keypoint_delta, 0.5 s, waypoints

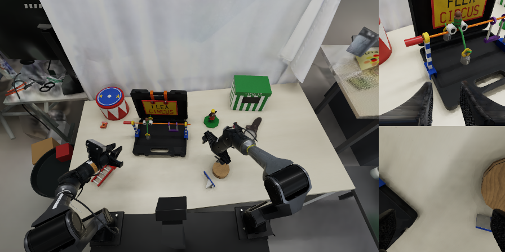R 105 831 400, -24 95 19, 58 30 -76, 97. L -313 768 384, 37 47 80, 91 0 -42, 28. Camera 950, 0 84 54, 100 0 0

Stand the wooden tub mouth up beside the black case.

R567535481530528485435471423 L500500500504500498496500502
